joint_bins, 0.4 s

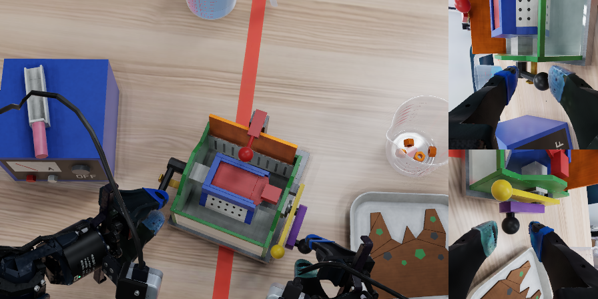R joints -4 48 -56 92 -24 -14 -10, 232 -96 72, 71 43 -56, 68 -19 71, 29. L joints 3 -38 39 80 52 7 -17, 262 84 81, 64 -63 -44, -48 13 -87, 30. Camera 57 -20 913, 33 4 -94, 13 -99 0

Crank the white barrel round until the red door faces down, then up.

114 170 138 169 146 125 124 84 144 109 120 155 121 124 135 85
